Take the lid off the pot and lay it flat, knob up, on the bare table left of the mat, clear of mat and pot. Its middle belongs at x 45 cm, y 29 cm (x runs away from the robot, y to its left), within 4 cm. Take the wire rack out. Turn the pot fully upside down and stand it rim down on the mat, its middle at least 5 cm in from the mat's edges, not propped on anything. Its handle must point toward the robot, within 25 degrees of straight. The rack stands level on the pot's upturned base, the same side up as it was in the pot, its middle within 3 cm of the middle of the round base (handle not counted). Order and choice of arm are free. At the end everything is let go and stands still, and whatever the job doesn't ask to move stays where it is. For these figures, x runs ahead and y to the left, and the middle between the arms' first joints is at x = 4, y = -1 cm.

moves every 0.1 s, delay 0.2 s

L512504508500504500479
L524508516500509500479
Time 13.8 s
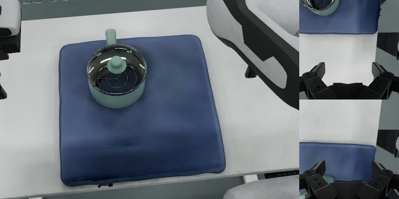C561 R551671372500600501514501401085e564587254 L428668360502600502511502401085e439586242

L532512522499511500482
L520508515499507500491
L517505513500506500500
L523506515500509500500
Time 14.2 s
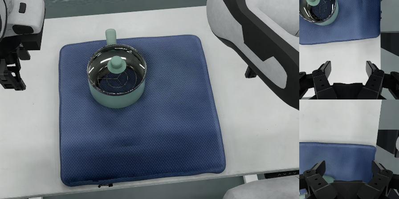C561 R551671372500600501514501401085e564587254 L437671366502600502499502400064e437583248

L532511520500510501500
L521509516499506501500
L517506514500506500500
L521506515500509500500
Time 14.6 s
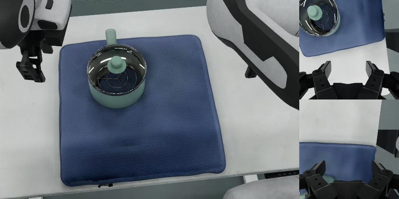C561 R551671372500600501514501401085e564587254 L447675373501600501487501401064e437580256

L531511520499511500500
L522509515499507500500
L518506514500506500500
L521507514500509500500
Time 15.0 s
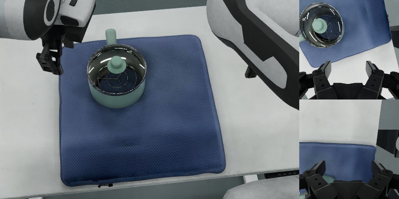C561 R551671372500600501514501401085e564587254 L456678379501600501474501403064e437579266

L531513519499511500500
L520511516499507500500
L516510514500506501500
L519512514500508501500
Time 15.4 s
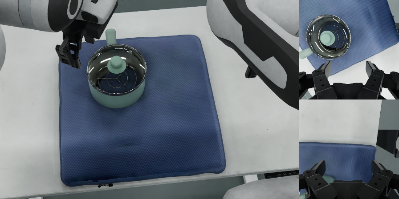C561 R551671372500600501514501401085e564587254 L466682385501600500462501407064e439578276

L527518517500508500500
L517514514499505500500
L509510509500504500500
L509509507500504500500
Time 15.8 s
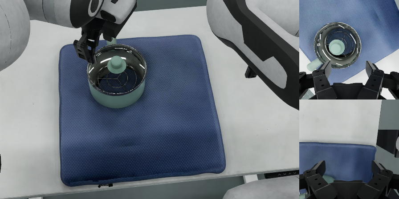C561 R551671372500600501514501401085e564587254 L474687391500600500453500412064e441579286

L512514507500504500500
L509513507
L506507505500502500500
L505505504
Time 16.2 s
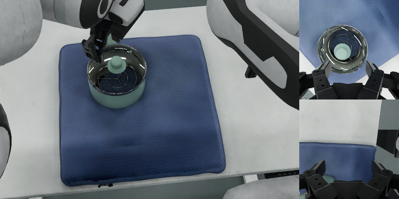C561 R551671372500600501514501401085e564587254 L478692394500600500448500415064e442580291

L505506504500502500500
L505507504
L505506504500502500500
L505505504
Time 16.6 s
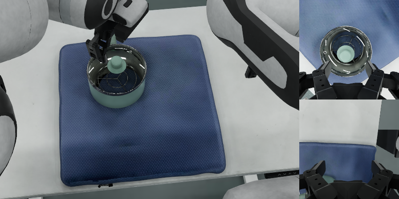C561 R551671372500600501514501401085e564587254 L480694395501600500446501416064e443580294

L503504503
L501502501
hold
hold
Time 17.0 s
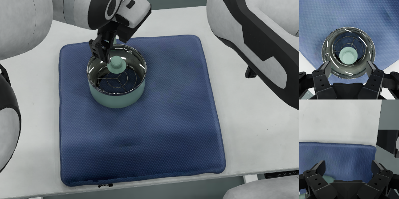C561 R551671372500600501514501401085e564587254 L481696397501600500445501417064e443581297

hold
L501510500501501502500
L501518500501501503500
L502522501501500503500
L501512502
L499507501
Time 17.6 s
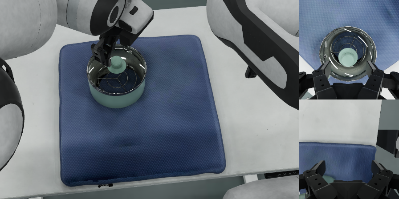C561 R551671372500600501514501401085e564587254 L481700396498600501444500417064e444581298

L499507500
L499510500
L500510501
L499508501
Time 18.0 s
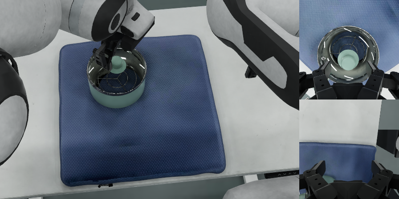C561 R551671372500600501514501401085e564587254 L481704396497600501444500417064e444582301

L499508501
L499508501
L499506501
L499503500
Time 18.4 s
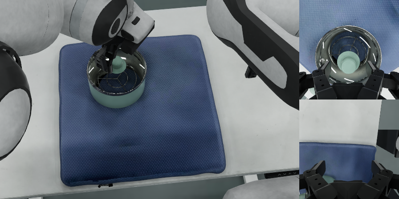C561 R551671372500600501514501401085e564587254 L481707397497600501444500417064e444583303

hold
hold
hold
R500500500500500500460 L499500500500500500460
R500500500500500500460 L500500500500500500460
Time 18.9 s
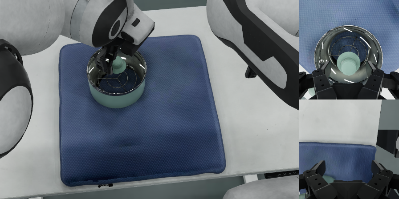C561 R551671372500600501514501401085e564587254 L481708397497600501444500417064e445583304

R500500500500500500460 L500499500500500500460
R500500500500500500469 L500499500500500500460
R500500500500500500478 L500499500500500500460
R500500500500500500487 L500500500500500500467
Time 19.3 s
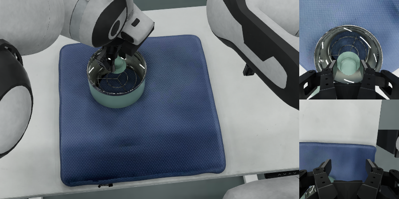C561 R551671372500600501514501401060e564587254 L481708397497600501444500417038e445583304

L500500500500500500471
L500500500500500500471
L495485499500500500471
L490471497
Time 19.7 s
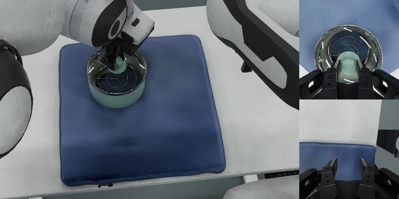C561 R551671372500600501514501401042e564587254 L481708397497600502444500417029e444583303

L488466497
L480484493500502500490
L472502491499503499490
L465506490499503499490
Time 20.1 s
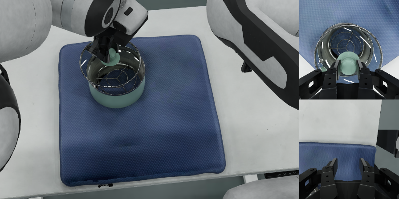C561 R551671372500600501514501401042e564587254 L477698396497600502444500417029e443581296

R487506501 L465499491500503499490
R473512503 L469499490500503499490
R465517504501500501500 L469502489500503498490
R467516505 L467503491500503498490
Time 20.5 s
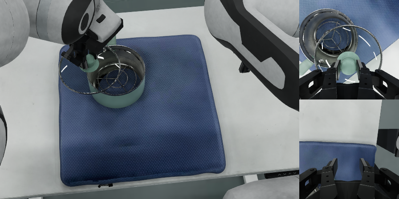C561 R548672372500600501514501401042e564586255 L463700391497600501440499420029e440579291

R470514504501499502500 L467501491
R468514504 L468501491500502499490
R467516505 L468504491500503499490
R468516505 L468507490500504499490
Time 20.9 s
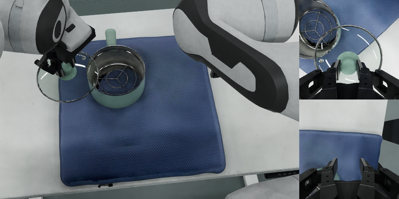C561 R534679373498600502515502401042e564584260 L449701387499600500437499422029e438578286

R468514505501500501500 L469508491500504499490
R468513504 L469510492
R468514504 L469513492
R468515504500500501500 L470515492501502500490
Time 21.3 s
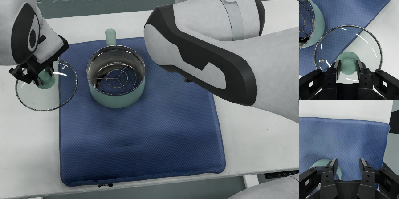C561 R520685375497600503515503401042e562581268 L435704383500600500434500425029e436578284

R468515505 L473519493
R469515504501500502500 L474521495
R467514504 L475524495500501500490
R468516505 L477525496
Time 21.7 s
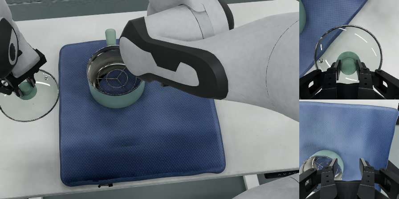C561 R507691376496600503516504401042e558579277 L423711379500600500432500426029e434579286

R470518505500499501500 L479526495500502500490
R473518505 L482525496
R484511503 L489516499
R488509503 L496513501
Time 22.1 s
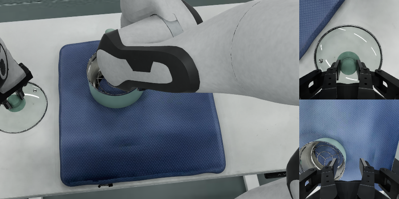C561 R494698377494600504517505402042e554578287 L414722376500600500431500428029e432580294

R490510504 L500513502
R489514503 L499517501
R491512503 L499515501
R494507503 L500509502
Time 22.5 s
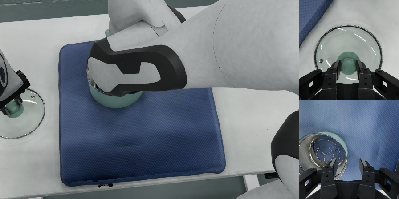C561 R489702378494600504517505402042e551578293 L412729375500600500431500428029e431581300

R495505502 L500506502
R495506502 L500507502
R495506502 L499508501
R495506502 L499507501
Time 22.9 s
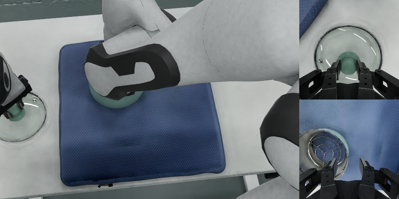C561 R486705378494600504517505402042e550579297 L412733375500600500431500428029e430583305

R495506502 L500506502
R497503502 L500503502
R499501501 L500501502
hold
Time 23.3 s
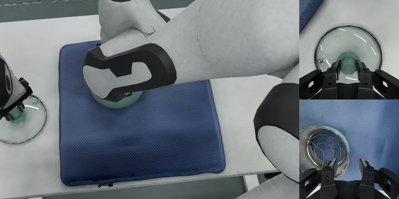C561 R484708379494600504517505402042e549579300 L411735375500600500431500428029e430584307

hold
hold
hold
hold
hold
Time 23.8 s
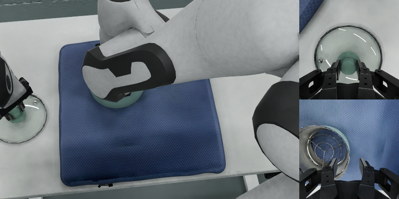C561 R484708379494600504517505402042e548579300 L411736376500600500431500428029e430584308

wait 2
L500500500500500500524
L500500500500500500524
L500500500500500500524
L500500499500500500516
L504485498500500500508
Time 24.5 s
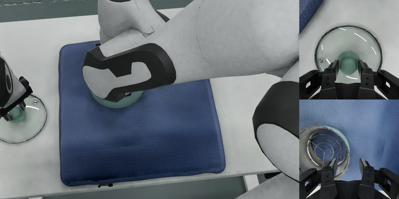C561 R484708379494600504517505402042e548579300 L411735376500600500431500428040e430584307

L507471498
L509461497500500499500
L518477493500500497500
L529495490500499495500
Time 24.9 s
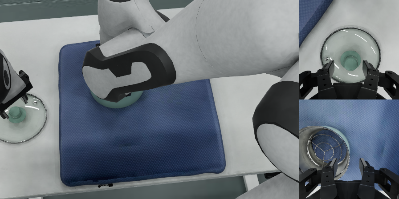C561 R484708379494600504517505402042e548579300 L413728376501600501431501428053e431582301

L538502490500499494500
L524499495501500496500
R498512501500501499500 L521496495501500496500
R496524501500501498500 L527498491500499495500
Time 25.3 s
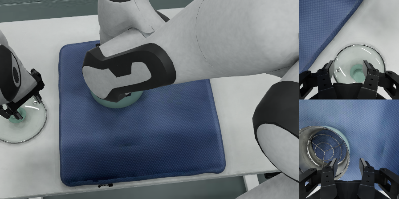C561 R484708379494600504517505402042e548580301 L425724373507600500431505427053e433580293

R493532503500501498500 L538498489500499494500
R494520504 L524498494501500496500
R497516504 L520500494501499496500
R498520502 L527502493500499495500
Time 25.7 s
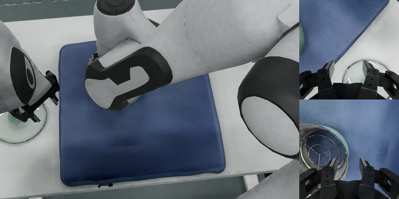C561 R483717379497600504515504401042e546581308 L436723370514599501432510427053e435579289

R498530501 L536502490500500494500
R498522502 L524501494501500496500
R499506502 L514504496
R498498501 L513508496
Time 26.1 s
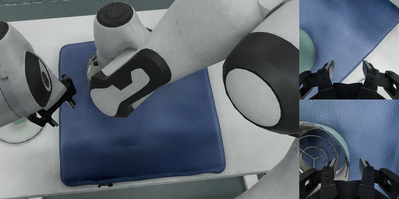C561 R483726379497600504515504401042e543584316 L448724367521598501434515427053e436579288

L516510497
L512509498
L508505498
L507504499
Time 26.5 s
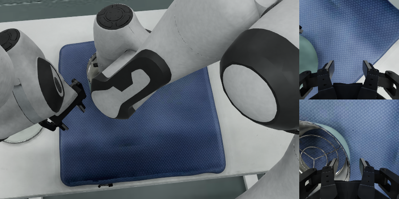C561 R482726379497600504515504401042e543584317 L453726366522598502434516427053e438579290

L506504499
L506505499
L507504499
L506504499
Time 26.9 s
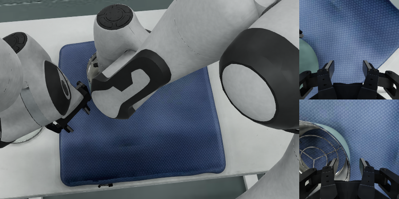C561 R482726379497600504515504401042e543584317 L456728365522598502434516427053e439579292

L503503499
hold
hold
hold
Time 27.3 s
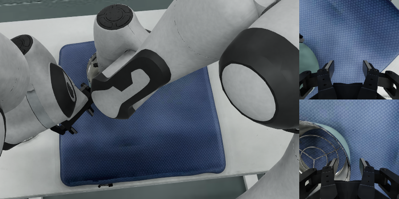C561 R482726379497600504515504401042e543584317 L458729365522598502434516427053e440580293

hold
R500500500499500500460 L500507500500499500460
R500500500499500500460 L500514500500499500460
R500499500500501499461 L500516500500500500460
R501499500500500499470 L501511502500500500460
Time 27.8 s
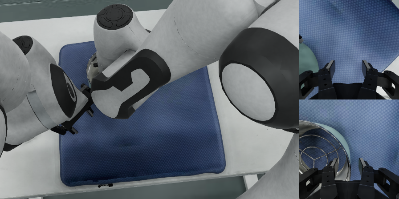C561 R482726379497600504515504401035e543584317 L458730364522598502434516426045e440580294

R501499499500500500479 L501507502500500500469
R501499500500500500488 L500508501500500500478
R501500500500500500491 L500510500500500500487
R501500500500500500491 L501509501
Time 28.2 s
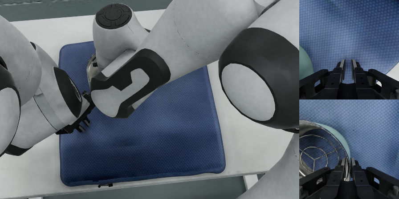C561 R482726380497600504515504401009e543584317 L458735364522598502434516426008e442582300

R501500500500500500491 L501507501
L501505500
R499498499 L500505500
R498497499 L500505500
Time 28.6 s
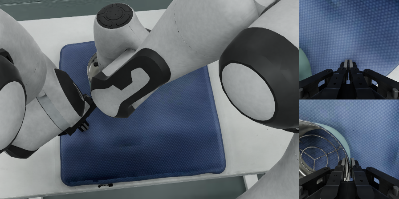C561 R482726380497600504515504401008e543584317 L458737365522597503435517426001e443582302

R497496499 L500505500
R497495499 L500505500
R496494499 L500505500
R496493499 L500505500
R496490499 L500505500
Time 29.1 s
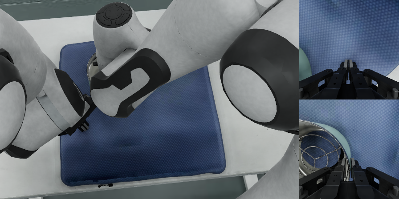C561 R482725380497600504515504401008e543584316 L458737365522597503435517426001e443582302

R498487500 L500505500
R499487502 L500505499
R499489502 L500505499
R498490501 L500505499
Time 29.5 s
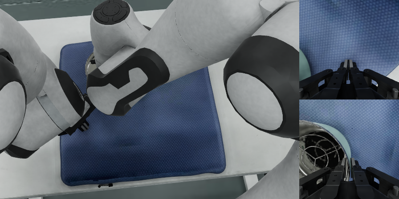C561 R482722379498600503515504401008e544583314 L458737365522597503435517426001e443582302

R498490502 L500505499
R498489502 L500505499
R498490502 L500505499
R498493502 L500505499
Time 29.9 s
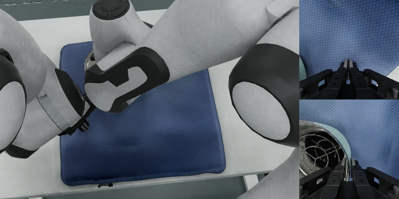C561 R482719379498600503515504401008e544582312 L458737365522597503435517426001e443582302

R499496502 L500505499
R499498502 L500505499
R498498502 L500505499
R498497502 L500505499
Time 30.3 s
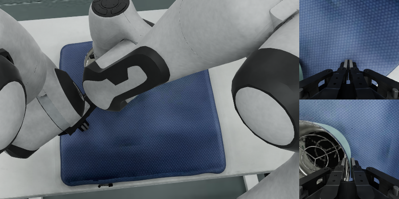C561 R482718379498600503515504401008e545582310 L458737365522597503435517426001e443582302

R498497503 L500505499
R499498502 L500505499
L500505499
L500505499
L500505499
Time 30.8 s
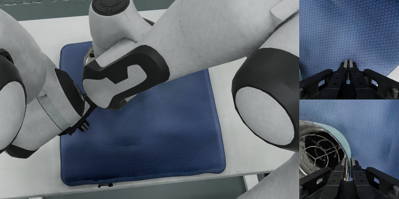C561 R481717379497600504515504401008e545582309 L458737365522597503435517426001e443582302

L500505499
L500505499
L500505499
R512498492500501500492 L500505499
R525496484 L500505499
R530495480501501499492 L500505499
R527496481 L500505499
R525498482501502500492 L500505499
R526498482 L500505499
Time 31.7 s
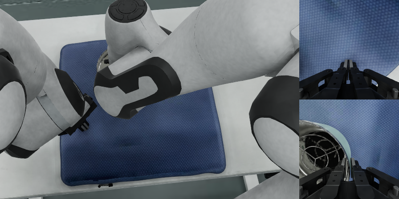C561 R491716373498600504514504401008e548579300 L458737365522597503435517426001e443582302

R527498482 L500505499
R526499481 L500505499
R526501482500501500492 L500505499
R527502482 L500505499
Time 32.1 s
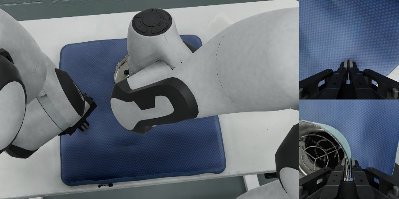C561 R502715366499600504512505401008e553578289 L458737365522597503435517426001e443582302

R524502484 L500505499
R521502485 L500505499
R514501490 L500505499
R508505494 L500505499
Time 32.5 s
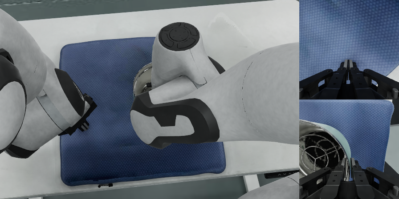C561 R514716359499600504511504401008e557579279 L458737365522597503435517426001e443582302

R505509496 L500505499
R505511497501501500492 L500505499
R504509497 L500505499
R503506498 L500505499
